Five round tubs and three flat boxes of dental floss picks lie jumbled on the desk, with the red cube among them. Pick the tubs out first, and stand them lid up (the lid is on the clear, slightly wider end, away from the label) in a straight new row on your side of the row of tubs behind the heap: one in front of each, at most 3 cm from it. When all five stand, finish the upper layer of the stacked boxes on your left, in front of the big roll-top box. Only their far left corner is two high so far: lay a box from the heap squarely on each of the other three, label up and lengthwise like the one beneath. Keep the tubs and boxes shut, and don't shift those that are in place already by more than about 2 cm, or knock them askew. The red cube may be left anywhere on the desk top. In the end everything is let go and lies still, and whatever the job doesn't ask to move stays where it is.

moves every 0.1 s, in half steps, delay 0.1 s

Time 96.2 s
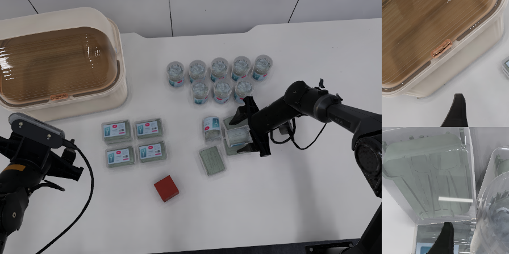C570 R537699314449585490522502403077 L434648303495568573591533476065

hold
R500500500500500500495
R500500500500500500495
R500500500500500500490
R500500500500500500490
R500500500500500500490
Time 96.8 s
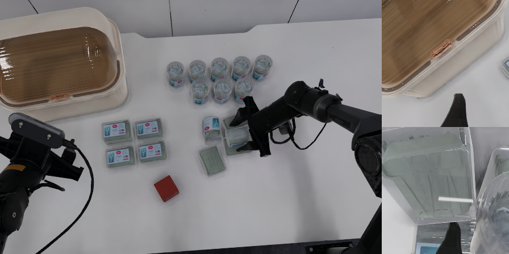C570 R537699314449585490522502403067 L434648303495568573591533476065

R500500500500500500490
R500500500500500500490
R500500500500500500490
R500500500500500500490
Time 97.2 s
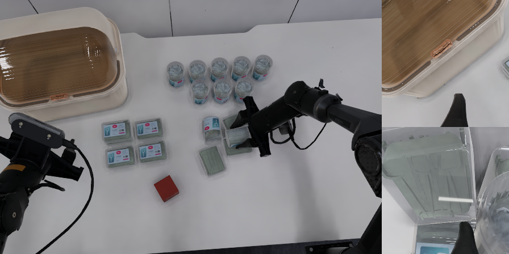C570 R537699314449585490522502403051 L434648303495568573591533476065

R500500500500500500490
R500500500500500500490
R500500500500500500495
R500500500500500500495
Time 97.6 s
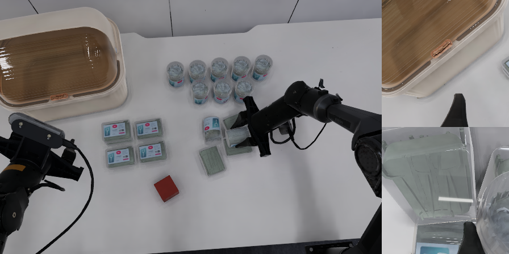C570 R537699314449585490522502403047 L434648303495568573591533476065

R498474500500498500495
R496448500500498498505
R478430504509490491500
R461420511518480481500
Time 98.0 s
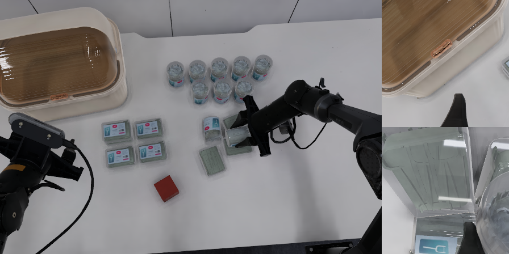C570 R535695314450586490523503403047 L434648303495568573591533476065

R446438517526474476500
R440456519530472475500
R438470519532472475500
R436478522534474475500
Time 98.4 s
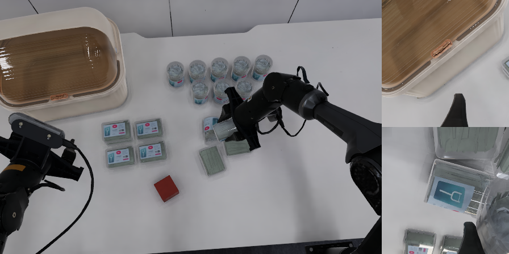C570 R525687316463593496541513409047 L434648303495568573591533476065

R436484524536476475500
R436490524538476475500
R435492526538478475500
R435492528540478475500
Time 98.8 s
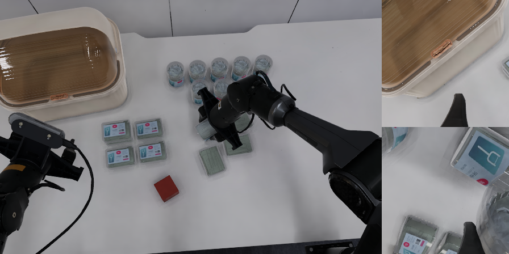C570 R514686318476597508557521421047 L434648303495568573591533476065

R439490529540478475500
R441488529540476475500
R441488529540476475500
R443488527540476475500
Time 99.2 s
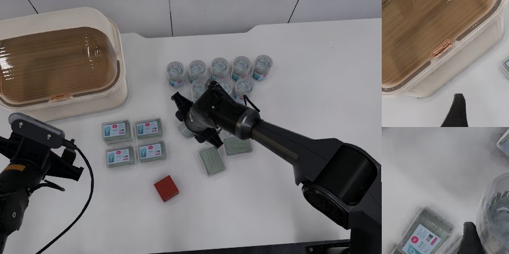C570 R504686321485596524569527433047 L434648303495568573591533476065

R442490523540476475500
R442492519540478475500
R439496513540478477500
R435498510542478478500
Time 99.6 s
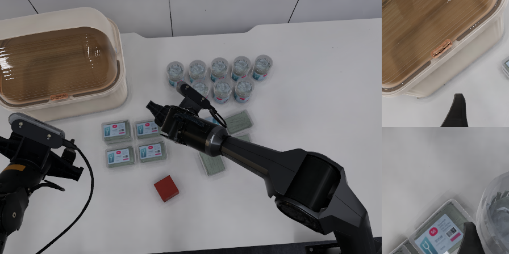C570 R492687323493590543583529453047 L434648303495568573591533476065

R438500515544480478500
R444500519544480478500
R466496543544482476500
R484492563544484474500
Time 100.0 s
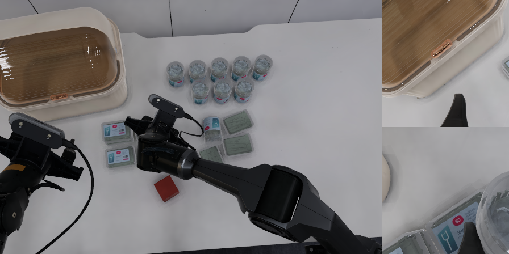C570 R483691323496581559591527469047 L434648303495568573591533476065

R511486583539488473500
R528484593535492473500
R536480590528496474500
R548484593526500474500
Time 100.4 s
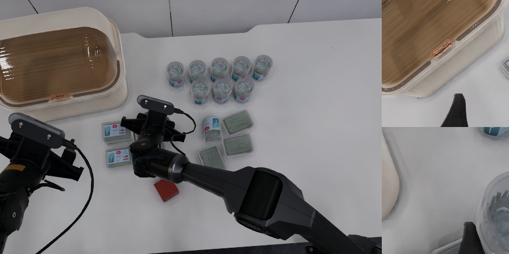C570 R483692334501569573597516483047 L434648303495568573591533476065

R554488591522500474500
R555490587520500476500
R544488570518500481500
R531498553515502487500
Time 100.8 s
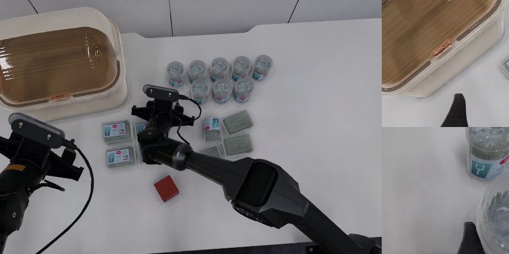C570 R490694344508563577599506485047 L434648303495568573591533476065

R521506540513502491500
R513512529511502493500
R514508527508502497500
R514502527508502499500
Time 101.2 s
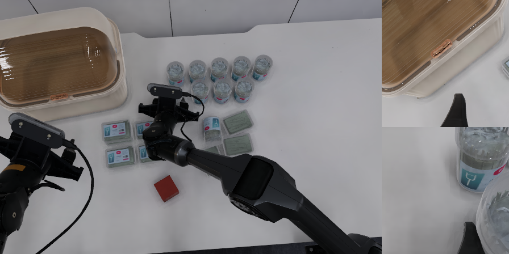C570 R493700348512560579599499486047 L434648303495568573591533476065

R510496527510502499500
R506494525510502499500
R508498525508502499500
R510504523506502499500
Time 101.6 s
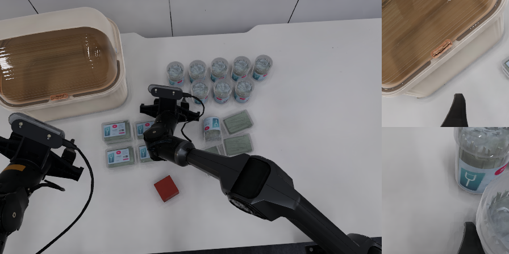C570 R493700349512558581599499486047 L434648303495568573591533476065

R512506521
R512506519
R511506517
R511506515
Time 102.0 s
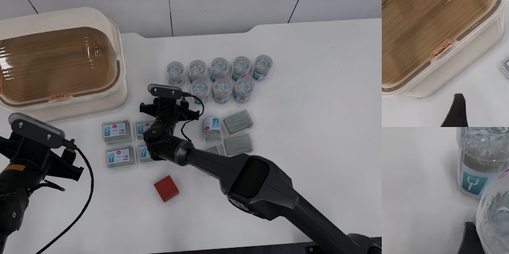C570 R493700350512557581599499487047 L434648303495568573591533476065

R511506513
R511506513
R511506513
R511504511
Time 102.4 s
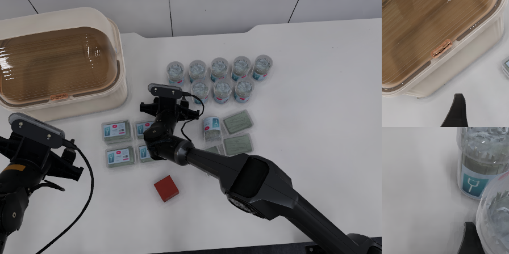C570 R493700351512556582599499486047 L434648303495568573591533476065

R509506507
R506504503
R504504500
R502504500
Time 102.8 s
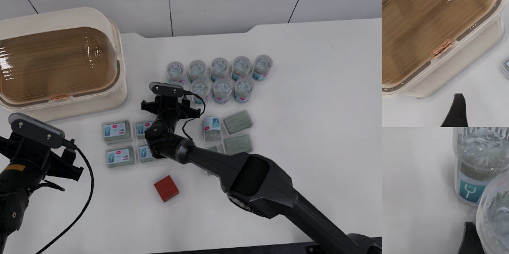C570 R494700352512556582599499486047 L434648303495568573591533476065

R502504500
R508496499
R512490495
R510496495
R508504497
R504502496
R502502496
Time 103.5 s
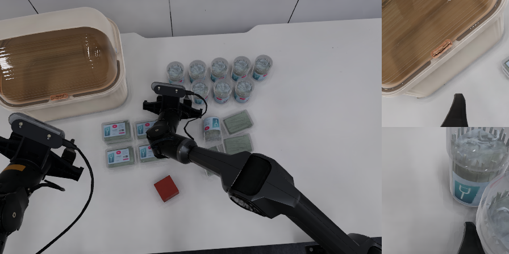C570 R495700352513556582599499485047 L434648303495568573591533476065

R502502496
R502502496
R502502496
R502502496
R502502496
hold
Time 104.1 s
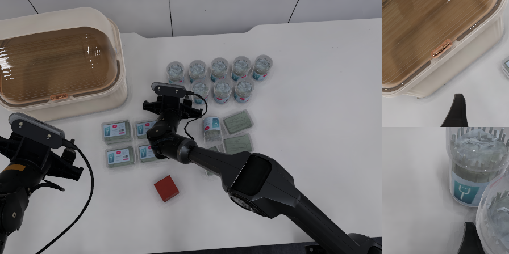C570 R495700352512555582599499486047 L434648303495568573591533476065

hold
hold
hold
R500500498500500500518
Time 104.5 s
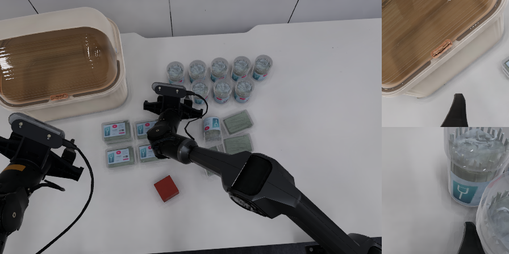C570 R496700352512555582599499485047 L434648303495568573591533476065

R500500498500500500518
R496496500500500500510
R490482505
R489476507506498505500
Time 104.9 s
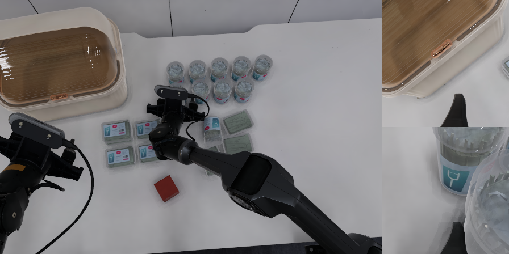C570 R498704351514557581599497485064 L434648303495568573591533476065

R491478507506498505500
R490462497
R491444487
R492416473
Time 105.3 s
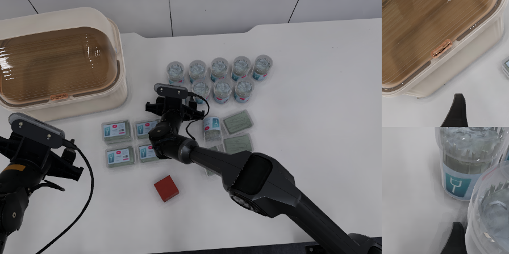C570 R497701351513557581599499485064 L434648303495568573591533476065

R492400459500498502500
R500388452496496504500
R508384451493494505500
R523388448492490505500
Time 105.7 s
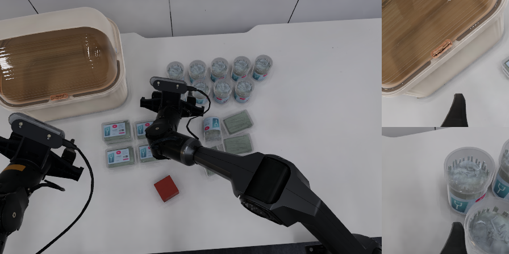C570 R496681346509557582599503487064 L434648303495568573591533476065

R531394443490488505500
R538428433486484503500
R539460425482482498500
R532484429480482496500
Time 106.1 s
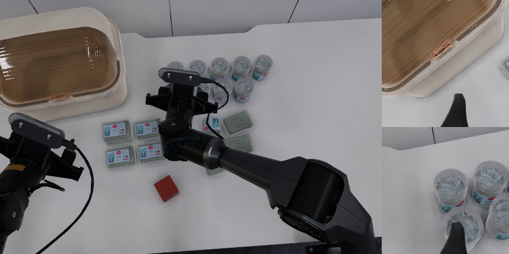C570 R502666339504561579599505491064 L434648303495568573591533476065

R532514429479484490500
R532536431479484488500
R532548433479484486500
R532556437477484486500
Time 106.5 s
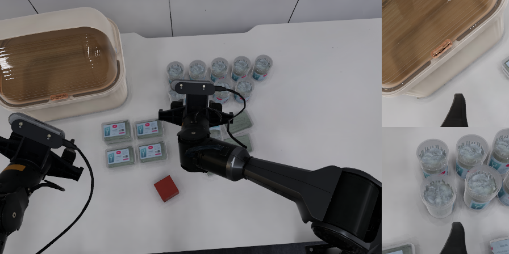C570 R511668328503571571600498499064 L434648303495568573591533476065

R529558440479486486500
R525554446481488486500
R518540459487490489500
R513536471489492493500
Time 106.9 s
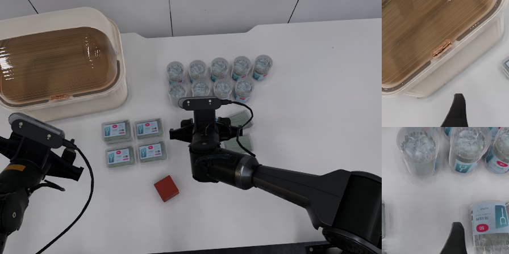C570 R515677321504577563599490505064 L434648303495568573591533476065

R510534479492494495500
R508534483492494495500
R509532485494496495500
R509530489494498495500
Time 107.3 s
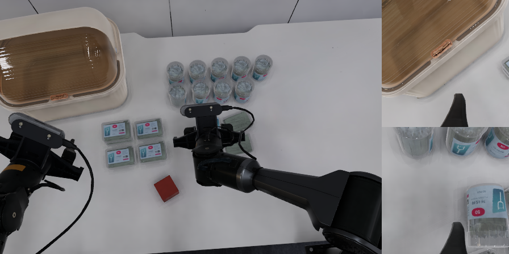C570 R516680319504579561599489508064 L434648303495568573591533476065

R509532489494498495500
R509530491494498495500
R509530491494498495500
R511530491494498495500
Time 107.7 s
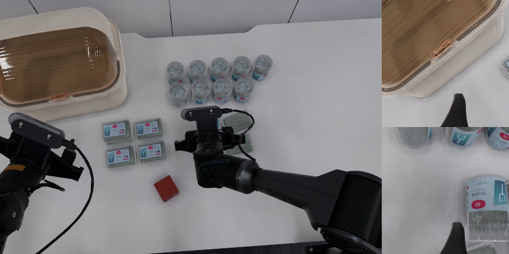C570 R517683318504580559599488510064 L434648303495568573591533476065

R509526493496498496500
R507520495
R504516496
R504512496
